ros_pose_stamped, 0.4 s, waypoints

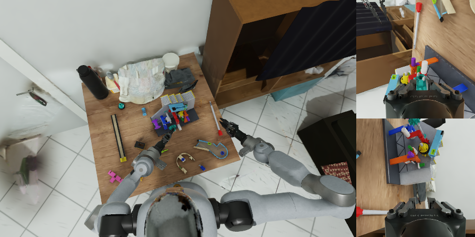R 460 -294 174, 77 57 -28, 34 0 94, 26. L 425 -5 164, 73 -53 -42, -20 42 -88, 22. Camera 78 -21 1264, 36 -2 -93, -8 -100 -1
right_pose: {position: {x: 0.4600, y: -0.2941, z: 0.1737}, orientation: {x: 0.431, y: 0.673, z: 0.561, w: 0.214}}
right_gripper: {position: 0.0257}
left_pose: {position: {x: 0.4247, y: -0.0049, z: 0.1636}, orientation: {x: -0.297, y: 0.790, z: -0.449, w: 0.295}}
left_gripper: {position: 0.0218}

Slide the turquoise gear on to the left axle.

right_pose: {position: {x: 0.4601, y: -0.2942, z: 0.1737}, orientation: {x: 0.432, y: 0.674, z: 0.560, w: 0.214}}
right_gripper: {position: 0.0262}
left_pose: {position: {x: 0.4365, y: -0.0038, z: 0.1672}, orientation: {x: -0.298, y: 0.789, z: -0.448, w: 0.296}}
left_gripper: {position: 0.0000}
